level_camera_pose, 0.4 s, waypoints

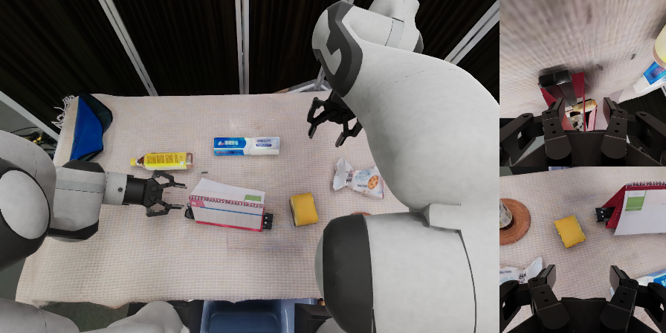R 195 632 333, -24 87 -43, -95 -12 30, 65. L -217 790 218, 86 52 2, 12 -25 96, 48. Camera 860, -1 93 37, 100 1 0
R549658333476587457405488530065 L446697305586552502512475596048

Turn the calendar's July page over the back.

R553657336486587452404500529065 L443690304587549501512476596060
